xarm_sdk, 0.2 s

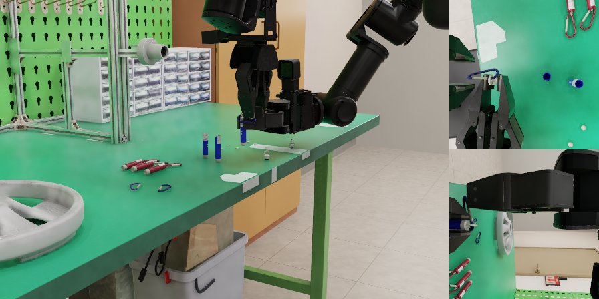R 410 61 97, 19 98 0, 98 -19 0, 13. L 378 80 127, 0 1 -100, -15 -99 -1, 27. Camera -173 1087 297, 51 -83 -22, -85 -53 0
right.set_servo_cartesian([410.2, 60.6, 97.1, -97.8, -89.8, -3.4])
right.set_gripper_position(99)
left.set_servo_cartesian([378.4, 80.5, 127.3, -179.6, -0.2, -8.4])
left.set_gripper_position(209)

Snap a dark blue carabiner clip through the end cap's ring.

right.set_servo_cartesian([410.3, 60.7, 96.9, -108.6, -89.8, 7.5])
right.set_gripper_position(0)
left.set_servo_cartesian([377.8, 80.2, 128.6, -179.7, 0.0, -8.4])
left.set_gripper_position(219)
